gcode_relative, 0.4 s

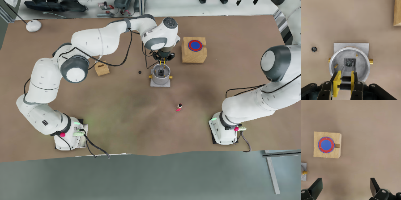R 529 -558 509, 5 -1 -100, 3 -100 2, 87. L 377 -121 215, 7 2 -100, -5 -100 -3, 32. Camera -260 -12 1160, 36 -2 -93, -4 -100 1

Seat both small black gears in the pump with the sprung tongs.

T2 G91 G1 X0.2 Y0.1 Z-0.1 A0.0 B0.0 C0.0 S0.0
